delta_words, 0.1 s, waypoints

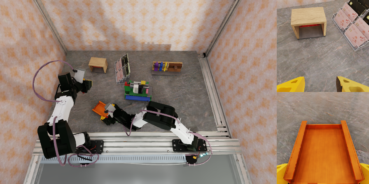R -198 937 376, -78 40 48, 53 1 85, 80. L -314 782 521, 22 57 79, 96 -1 -26, 37. Camera 953, 1 87 49, 100 -1 0

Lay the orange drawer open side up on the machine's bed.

R right 28 up 28 cw 10 tipright 4 close 42 L right 1 down 1 cw 1 open 1
